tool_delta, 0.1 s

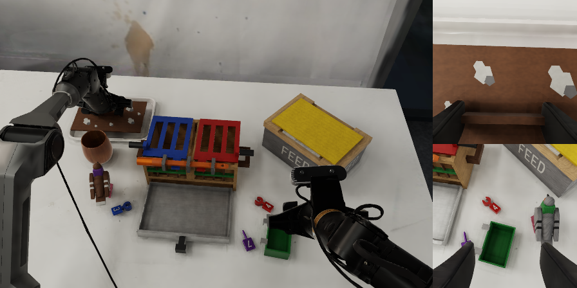R 163 605 342, -5 76 65, 100 1 7, 55. L -311 769 758, 0 91 42, 100 1 -3, 63. Camera 821, 0 77 64, 100 0 0

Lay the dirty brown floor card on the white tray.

R500500500500500500501 L499504499499501501459
